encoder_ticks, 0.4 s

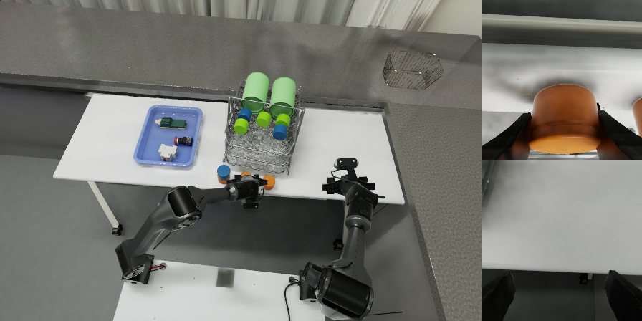R joints -19 67 -48 13 37 -33, 302 -374 202, 63 -11 -77, 3 -99 17, 73. L joints -55 129 -90 44 47 89, 366 -43 29, 58 8 -81, -12 99 1, 51. Camera -142 -44 1011, 52 3 -85, 9 -100 2
1827,2811,1506,2196,2464,1672,73,1420,3517,1024,2547,2577,3063,51

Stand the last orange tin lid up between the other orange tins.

1827,2811,1506,2196,2464,1672,73,1420,3517,1024,2547,2578,3061,66
